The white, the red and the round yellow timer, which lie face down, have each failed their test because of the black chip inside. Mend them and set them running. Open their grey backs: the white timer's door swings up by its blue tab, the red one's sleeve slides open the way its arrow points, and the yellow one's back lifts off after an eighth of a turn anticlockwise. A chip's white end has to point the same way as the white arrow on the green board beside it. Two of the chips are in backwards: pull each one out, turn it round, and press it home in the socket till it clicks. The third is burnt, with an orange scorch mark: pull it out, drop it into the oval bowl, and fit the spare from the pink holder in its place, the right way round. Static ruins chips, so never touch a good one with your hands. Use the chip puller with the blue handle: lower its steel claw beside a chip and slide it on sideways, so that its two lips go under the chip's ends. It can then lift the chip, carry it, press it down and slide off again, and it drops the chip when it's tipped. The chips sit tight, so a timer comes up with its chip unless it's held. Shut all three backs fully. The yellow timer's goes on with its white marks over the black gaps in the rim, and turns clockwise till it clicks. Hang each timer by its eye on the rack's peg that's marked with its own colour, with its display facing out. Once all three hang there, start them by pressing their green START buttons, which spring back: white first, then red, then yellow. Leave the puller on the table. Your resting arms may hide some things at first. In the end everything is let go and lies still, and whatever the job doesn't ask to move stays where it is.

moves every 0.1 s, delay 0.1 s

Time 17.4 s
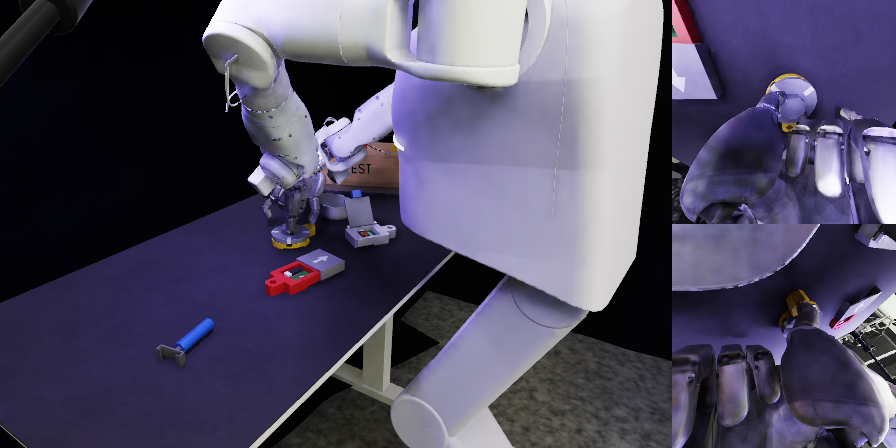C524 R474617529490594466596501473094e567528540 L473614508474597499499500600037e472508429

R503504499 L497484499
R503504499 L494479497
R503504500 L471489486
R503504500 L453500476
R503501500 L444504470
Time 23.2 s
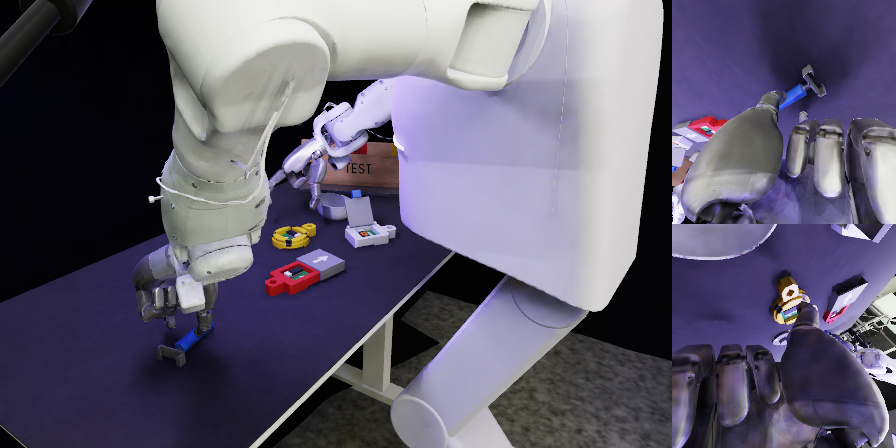C524 R475609528491594467596500473094e570522543 L442617413500600500409500541039e482506351

L501513501
L500508501
L500504500500499500469
L500501500500499500469
L500500501500500500491
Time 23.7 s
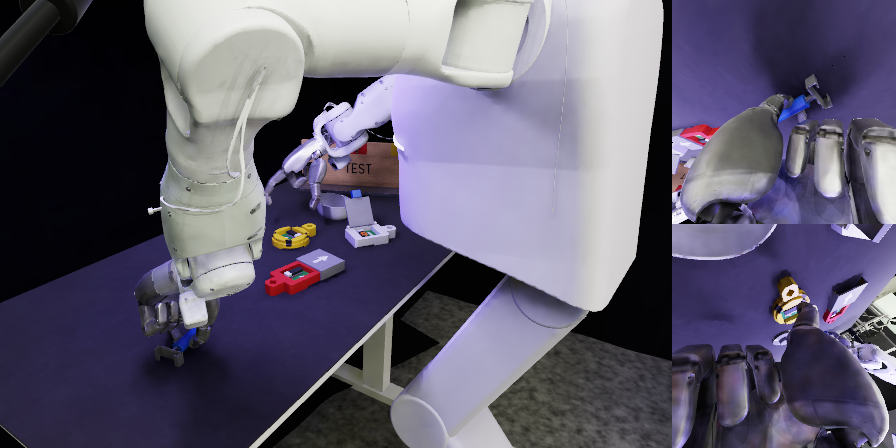C524 R475609528491594467596500473094e570522543 L442622413500600499409501540016e478507357

L500500501500500500494
L500500500500500500494
L500500500500500500494
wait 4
R497495494497503501495 L500497500
R494490488495505502495 L500493500
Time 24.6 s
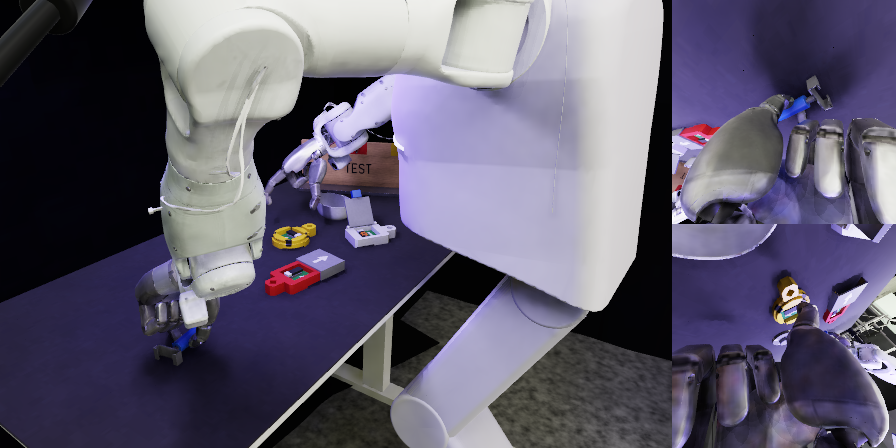C524 R475608528490593466596500472093e571522543 L442621413500600499409500540015e479507356

R488479475489510505481 L500485500
R482469464483515508484 L500478500
R480465459481516509477 L500477509505500501490
R479463457481517510484 L501478518509499501490
R479463456480517510478 L503479537516498500490
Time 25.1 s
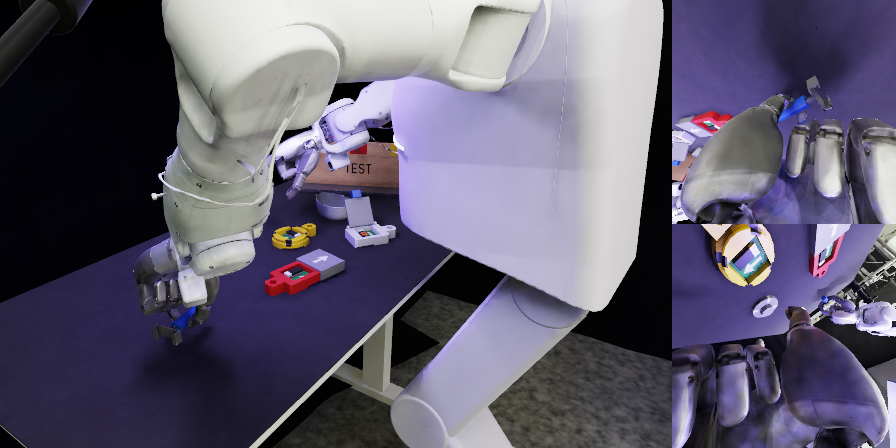C524 R465591509466577446585500447055e573524544 L442611417500600506408497540015e483506350

R480464456480517509485 L504480552522498500490
R482468460483515508492 L505481557524498501490
R484472465485513507500 L506482556524498501490
R489481476489509505500 L507483556524498501490
R494489485493505503500 L507483557524498501490
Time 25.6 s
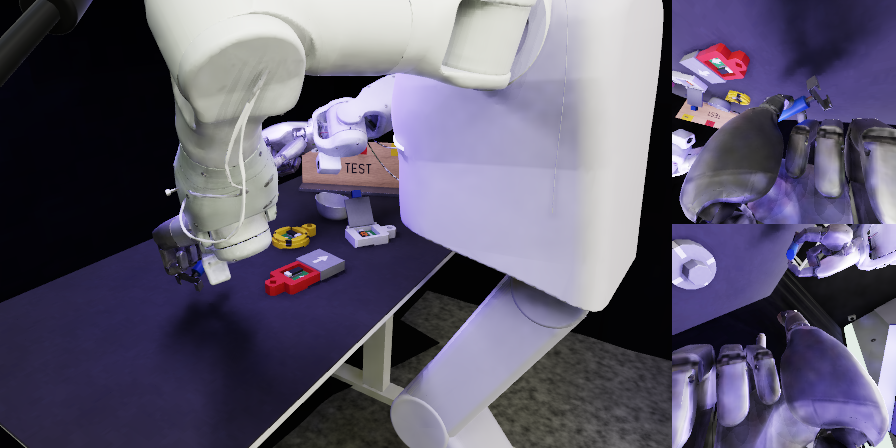C524 R456576491442554438570493429039e572530541 L444601443497589545407481531015e478506358

R497495494497502501500 L507483556523499501490
R499499498e496494500 L507483557524499501490e487523530
Re496493501 L506485549521498500490e492527524
L506489540517498499490
L504492528512499500490
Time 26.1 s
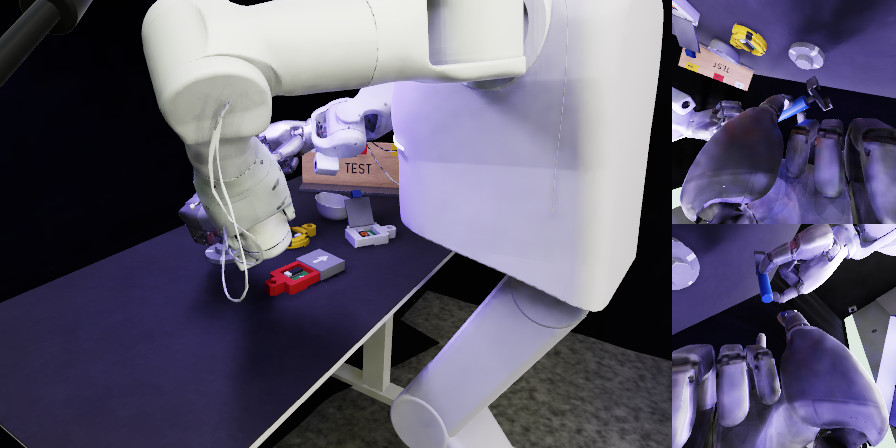C524 R455574488440550438568491427039e570529540 L447592472494563577406470517015e470515373

L503497515507500500490
L501498507
L501500502
hold
hold
